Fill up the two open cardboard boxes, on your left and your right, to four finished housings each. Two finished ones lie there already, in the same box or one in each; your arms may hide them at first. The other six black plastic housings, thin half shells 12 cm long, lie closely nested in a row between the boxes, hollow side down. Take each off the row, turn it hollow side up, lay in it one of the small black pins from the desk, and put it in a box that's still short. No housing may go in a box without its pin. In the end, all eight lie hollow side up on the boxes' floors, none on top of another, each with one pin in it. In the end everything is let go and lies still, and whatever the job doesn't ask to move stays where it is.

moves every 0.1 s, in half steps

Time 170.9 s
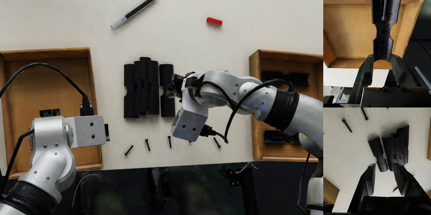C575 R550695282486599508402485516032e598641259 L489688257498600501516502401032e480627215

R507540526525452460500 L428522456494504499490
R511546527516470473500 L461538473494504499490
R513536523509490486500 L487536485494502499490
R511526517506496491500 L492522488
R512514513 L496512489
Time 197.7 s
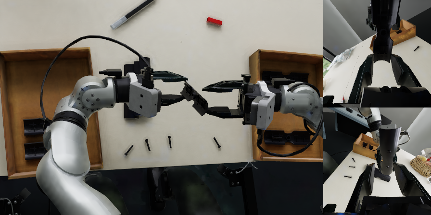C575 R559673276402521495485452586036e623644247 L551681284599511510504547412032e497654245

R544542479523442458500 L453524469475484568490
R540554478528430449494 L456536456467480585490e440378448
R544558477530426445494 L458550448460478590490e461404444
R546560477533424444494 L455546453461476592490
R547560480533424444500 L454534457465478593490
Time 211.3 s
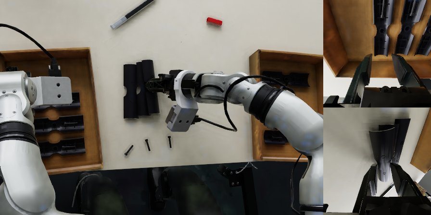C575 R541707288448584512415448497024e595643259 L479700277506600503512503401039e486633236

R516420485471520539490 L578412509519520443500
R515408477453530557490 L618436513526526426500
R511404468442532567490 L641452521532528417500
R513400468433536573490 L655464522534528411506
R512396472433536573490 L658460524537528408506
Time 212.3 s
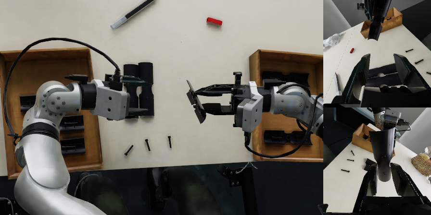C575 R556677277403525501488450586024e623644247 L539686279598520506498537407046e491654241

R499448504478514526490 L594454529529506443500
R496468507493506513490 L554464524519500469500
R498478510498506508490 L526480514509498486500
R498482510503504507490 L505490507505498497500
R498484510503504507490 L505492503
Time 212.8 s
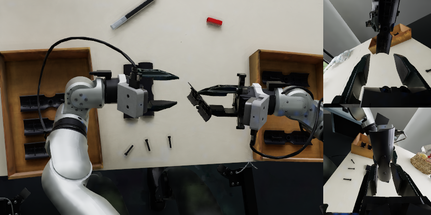C575 R556674276402519501493456589024e624644246 L549682282600501505504545411046e499663243

R497482512503504505490 L504492501
R497482512503504505490 L504492501
R498486510501504504490 L504494499
R501492506 L504494501
R501496504 L504494499
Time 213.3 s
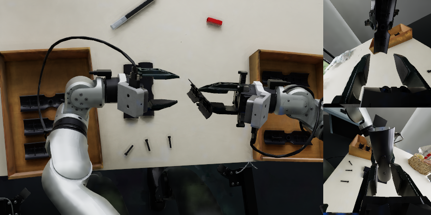C575 R555672277401516503495455589024e624644246 L549682283600501506505546411046e499663243

L502496500
hold
hold
hold
hold
L522494503507498506500
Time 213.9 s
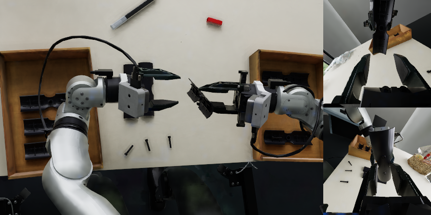C575 R555672278401516503496455589024e624644246 L549681283600501506505547412046e499663244

L542490505513498513500
L542502493509504514500
L529514490502504509500
L513514495
L509508496
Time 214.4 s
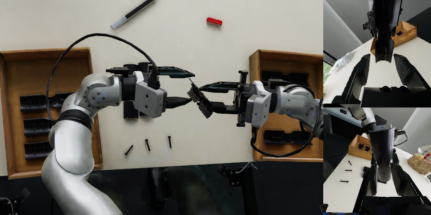C575 R556672278401516503496455589024e624644246 L556680283600505506503552414046e499659246

L504506499500500502476
L502504498500500502476
L502504498500500502487
L500502498498500502492
L500502500500500502492
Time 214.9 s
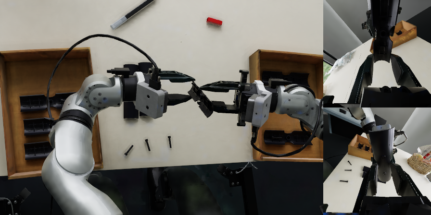C575 R556672278401516504496455589024e624644246 L556680283600506506502552414032e499659246

L500502500500500502492
R498500498500500500514
R498500498500500500513
R512506492504490491508 L473502494495498511490
R528514492508482481500 L447504490493494521490
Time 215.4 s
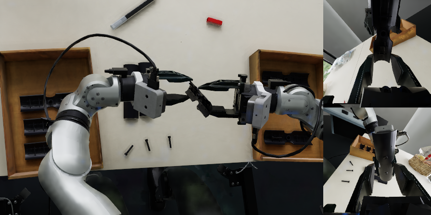C575 R556672277402518500492454589035e623643247 L553680283599510508501551414032e497655245

R520534482514460462500 L427512480484488546490
R503552476520446447500 L425522469474484562490
R490568471522434435494 L421534458466478579490
R491578474524432429494 L423544450461476584490
R493578476524430427493 L417546449460474588490e473434437
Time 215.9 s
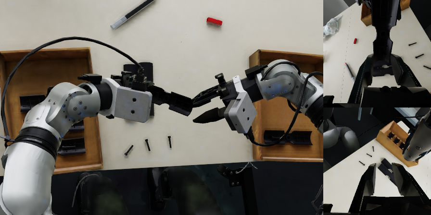C575 R554684269426556463436457563029e612641254 L534682279578560518495535407032e485634234

R496576479526430426500 L411548450460474591490e486456452
R498574481528432426494 L407540455463474592490
R500572484528432428500 L404528463468474591490
R503570486524444438500e399522503 L406528463469472583490
R506566491521456449500 L411526466473474576490
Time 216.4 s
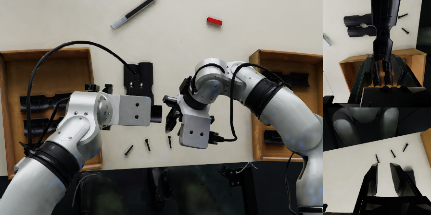C575 R550699262487586451401491511023e589643259 L516689271522597508500508400032e485626230

R510546500515478470500 L434518475480480555490
R509528504509492486500 L452512483488486538490
R512514509506500493500 L473506492493492521490
R507506506 L488504497498498510490
R505504505 L496500501
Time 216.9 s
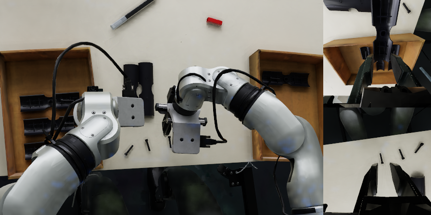C575 R551704261498589454400500504023e584645258 L509691268500600501507501400032e487625234

R505504505
R505504505 L497500503
R505502505 L497500503
R503502505
hold
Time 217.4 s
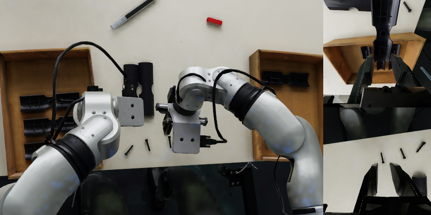C575 R551704261499589455400501504023e584646258 L508691268500600501507501400032e487625234

hold
hold
hold
R500516490500502500495
R501534478500504500495
R501536476
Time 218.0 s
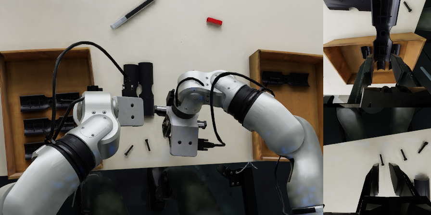C575 R551707260498590456400501506019e584646258 L508691268500600501507501400032e487625234

R503528484
R502518492
R499514494
R501512496500500500494
R500510498500500500494
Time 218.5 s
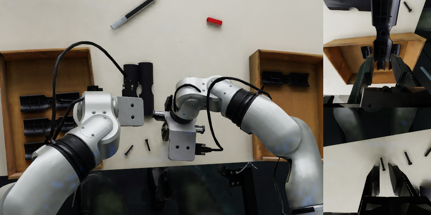C575 R551710258498590456400501506015e584648258 L508691268500600501507501400032e487625234

R501508496500500500485
R500508498500502500487
R499508496
R499508496
R501508496
R501508496
R497482497495510503499
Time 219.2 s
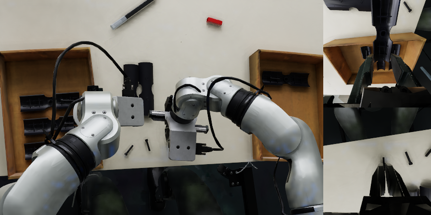C575 R551710259498590456400501506002e585647258 L508691268500600501507501400032e487625234

R492458500493520505499
R481438502485542511499
R466434505480560518499
R459436511476578524499
R450434516474586527499
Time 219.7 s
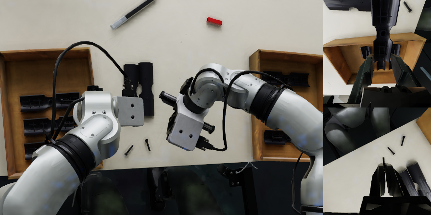C575 R548699263472585455411494545002e594640259 L508691268500600501507501400032e487625234

R449434518473590529499
R449434518471592529499
R451432520471592529499e556490488
R451432520471592529499e552498487
R444448512474586527499
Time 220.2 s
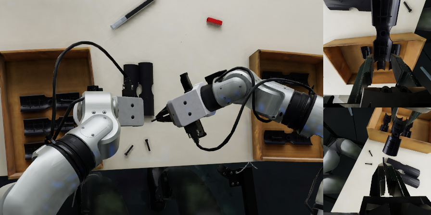C575 R540688268433570475458493591002e605637258 L508691268500600501507501400032e487625234

R438462503476582525499
R454478496484554519499
R476484497490528510499
R490486500497510505499
R492488498497504505499
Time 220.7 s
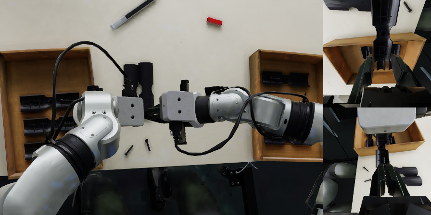C575 R532684269421561496496500600002e607639257 L508691268500600501507501400032e487625234

R493488496
R494490499
R494490499
R496492499
R498494500
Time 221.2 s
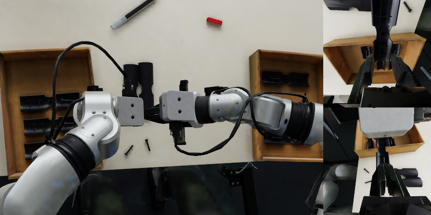C575 R531683269420560496496501600002e607639257 L508691268500600501507501400032e487625234

R498496498
hold
hold
hold
hold
R485510501
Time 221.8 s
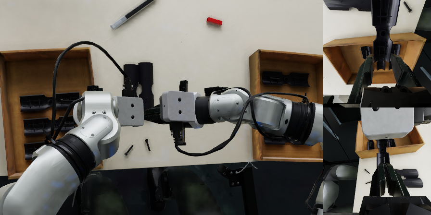C575 R531683269420559496496501600002e607639257 L508691268500600501507501400032e487625234

R469522501
R472524504
R488520508
R499514506
R498510502
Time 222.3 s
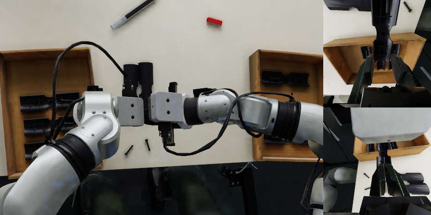C575 R527686269419559495496503600002e603642258 L508691268500600501507501400032e487625234

R500506502504498499514
R502506500502498498510
R524488501502498498506
R548472504
R576472508506502501500 L493500505
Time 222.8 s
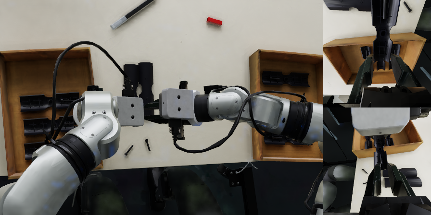C575 R533684271420559498498501600012e609640256 L508691268500600501507501400032e487625234

R586478511507504508500 L485500511
R586486519513508515510 L463498527506498501490
R581492524515510518510 L442496539510496502490
R578496527517512518513 L416492557514494503490
R579496532519512518508 L401490570517494506490
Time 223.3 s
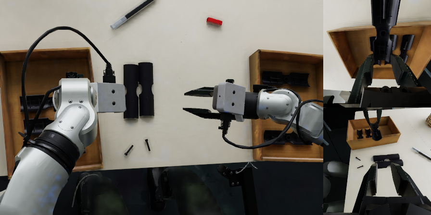C575 R553682277414550512510493599026e625640246 L498690276499600507509507401032e486626233

R581494534519514516510 L390490580519492506490
R582494536519514516507 L386488583520492504490
R582492538519516518510e527522459 L417504562516494503490
R584490539520516519507e520526465 L446518541512496503490
R581488540521516517511 L477516522508498500490
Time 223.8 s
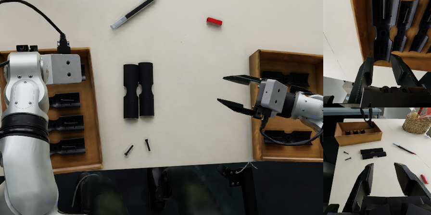C575 R572682285411536529525485596042e632644236 L480692289495599516512516402032e487631237

R575484541521514515508 L489506512
R563490532516512512507 L497496505
R553490528512512511500 L502498502
R533492517507508508500
R522494511505504507500
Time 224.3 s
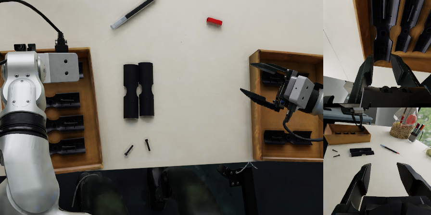C575 R583680290412526539533477592050e632647234 L479693290495598517512518402032e487632238

R511496505
R507500504
hold
hold
hold
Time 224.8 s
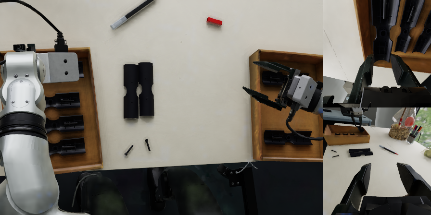C575 R584680291411524539534477591050e632647235 L479693290496598518513518402032e487631238

hold
L500518502
L500538502
L498550502
L499550504
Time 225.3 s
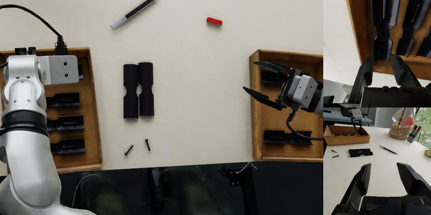C575 R584680291411524539534477591050e632647234 L479699290496598518513518403032e488634239

L499546504
L498544502
L498532502
L498524502
L500516502
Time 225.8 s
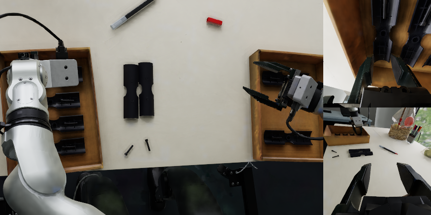C575 R584680291411524539534477591050e632648234 L479707290495598518513518403032e489639241

L500514500
L500508500500498500514
L500504498500498500507
hold
L500504498
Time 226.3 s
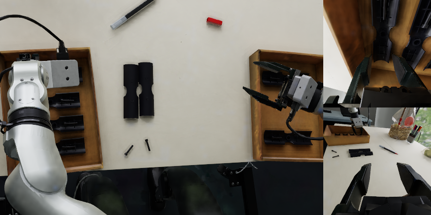C575 R584680291411524539534477591050e632648234 L479708290496598518514519403039e489640242

hold
hold
hold
L509460498498510502500
L515418499497518503500
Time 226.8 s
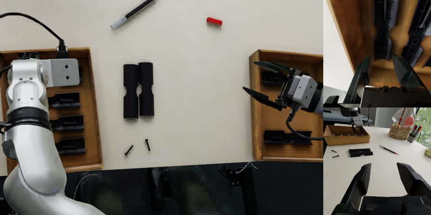C575 R584680291411524539534477591050e632648234 L480703291497598519512519403039e489638241

L544406497496542509500
L565424492495560513500
L600460491492582519500
L620486493493596521500
L628502495493602521500e521500525
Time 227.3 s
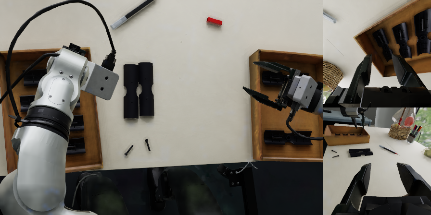C575 R584680291411524539534477591050e632648234 L496691291497598518467516407039e489628239

L628502495496604520500e528506533
L620506493500606518500
L609508487502606517500
L591518477503604515494
L583524469501604515494
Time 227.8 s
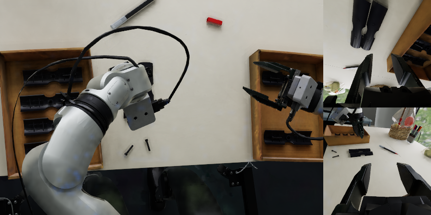C575 R584680291411524539534477591050e632648234 L521694287498599517409505458036e496630246

L556534477502578511500
L533542489502552509500
L510536500501522504500
L503526505502510502500
L499512506e498516502
